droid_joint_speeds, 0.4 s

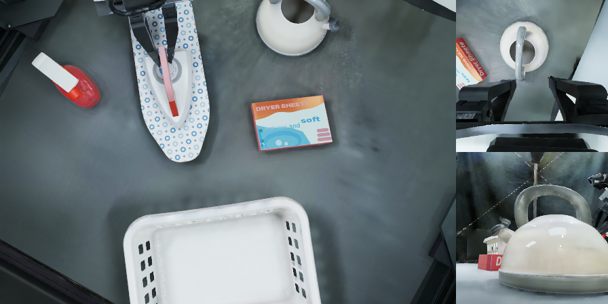R joints 28 -3 54 -73 58 133, 26 -154 95, 64 51 -57, -63 78 -1, 10. L joints -21 32 -35 0 92 -34, -182 5 170, 1 1 -100, -98 -20 -1, 44. Camera 149 23 759, -6 -3 -100, -48 88 0

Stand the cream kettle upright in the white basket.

[0.09, -0.08, 0.00, 0.12, 0.09, -0.07, 0.35, 0.11, 0.06, 0.17, 0.00, -0.23, 0.11, 0.26]
